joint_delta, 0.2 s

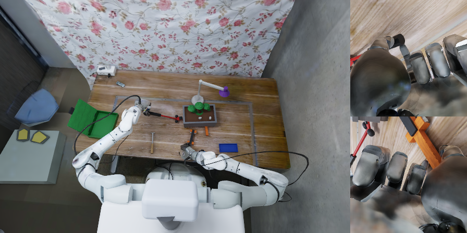R joints -33 -73 -66 -138 -91 16 24, 355 -84 18, 33 -13 -94, -29 -96 3, 30, tips 30 -138 245, 30 -178 244, 29 -143 144, 51 -139 138, 63 -148 117. L joints 22 57 50 -112 37 31 -43, 596 195 114, -4 -3 -100, 99 12 -4, 15, tips -40 156 226, -40 183 227, -14 157 133, 6 159 130, 24 168 117. Camera -83 -30 1392, 45 3 -89, 4 -100 -1

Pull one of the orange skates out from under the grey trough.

R500500500500500500500502i500500500l500500500 L550521461551424444574485t500500500i500500500
